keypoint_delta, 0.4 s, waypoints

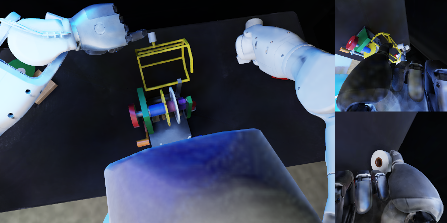R 323 784 493, -22 84 50, -95 -31 10, 60, tips -55 -60 203, -53 -135 203, -26 -75 100, -5 -78 94, 13 -85 83. L -99 516 327, 22 84 50, 84 -42 34, 43, tips -47 70 198, -46 123 199, -25 76 99, -4 78 94, 15 84 84. Camera 814, 0 97 26, 100 0 0

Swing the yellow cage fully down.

R500500500459487504541513496t500500500i500500500 L591515510450519505427482513t500500500i500500500
